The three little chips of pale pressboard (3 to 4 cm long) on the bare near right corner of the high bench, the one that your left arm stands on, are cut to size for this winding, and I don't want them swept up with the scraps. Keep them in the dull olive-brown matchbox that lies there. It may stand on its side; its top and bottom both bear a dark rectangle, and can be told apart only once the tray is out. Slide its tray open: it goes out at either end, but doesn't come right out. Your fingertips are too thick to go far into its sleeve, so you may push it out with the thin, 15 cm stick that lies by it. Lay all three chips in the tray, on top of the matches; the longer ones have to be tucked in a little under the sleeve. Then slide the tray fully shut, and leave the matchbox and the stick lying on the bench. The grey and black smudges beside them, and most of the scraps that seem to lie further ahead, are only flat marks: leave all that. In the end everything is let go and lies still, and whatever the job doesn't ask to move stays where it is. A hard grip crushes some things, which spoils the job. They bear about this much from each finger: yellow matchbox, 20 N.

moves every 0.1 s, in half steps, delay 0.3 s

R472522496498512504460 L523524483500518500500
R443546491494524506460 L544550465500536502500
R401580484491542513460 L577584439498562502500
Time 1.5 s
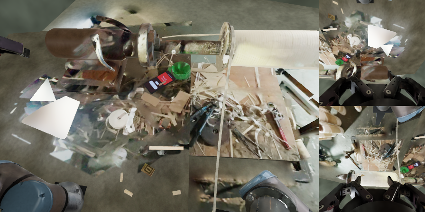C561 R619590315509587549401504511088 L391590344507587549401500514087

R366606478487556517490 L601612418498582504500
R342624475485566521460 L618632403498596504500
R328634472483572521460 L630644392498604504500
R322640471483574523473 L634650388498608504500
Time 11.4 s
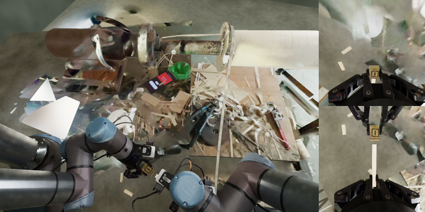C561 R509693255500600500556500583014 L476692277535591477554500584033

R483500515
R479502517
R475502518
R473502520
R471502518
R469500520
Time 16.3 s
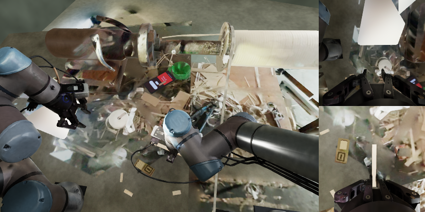C561 R505693296500600500541500591014 L420650318518598497516500599051

R500502500500500500505
hold
hold
hold
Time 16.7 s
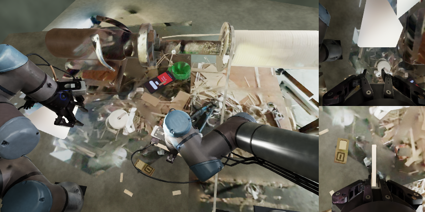C561 R505694296500600500542500591022 L419650319517598497515500599051

R500480500
R500458500
R482446493500482500500
R461438488502464500500
R420452475502422500500
R386466465502388500500
R359478454500360500500
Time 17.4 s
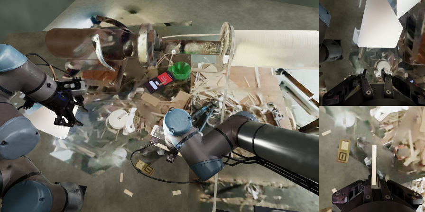C561 R504690295500600500538500592022 L419650319517598498515500599051

R341490447500342500500
R330494444500332500500
R326496442500326500500
R324498440500324500500
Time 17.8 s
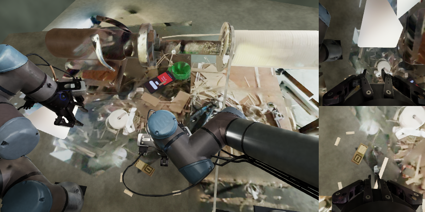C561 R491686291500600500492500600022 L419650319517598497515500599051

R322498440500324500500
R330498442500332500500
R336498444500338500500
R373508455500374500500
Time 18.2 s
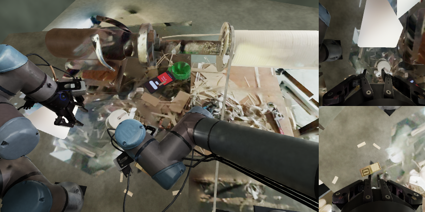C561 R470685284500600500428500569022 L419650319517598498515500599051

R406516466500406500500
R441516477500442500500
R467512488500468500500
R482506493500484500500
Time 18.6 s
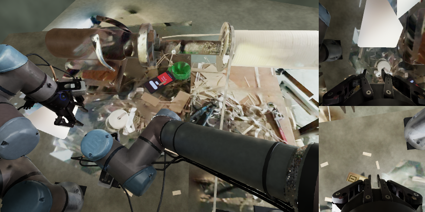C561 R452686278500600500401500514022 L419650319517598498515500599051

R492502496500492500500
R496500498
hold
hold
